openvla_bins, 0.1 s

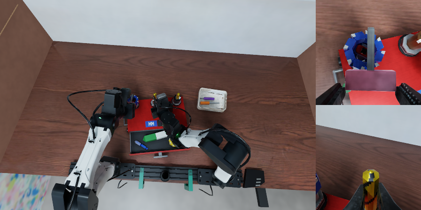R -9 -36 857, -37 -79 50, 93 -34 15, 13. L -136 5 827, 25 -22 94, 97 10 -23, 46. Camera 931, 1 -38 -92

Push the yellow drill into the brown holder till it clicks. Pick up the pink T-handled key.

128 129 129 128 128 128 0 128 128 128 128 128 128 1
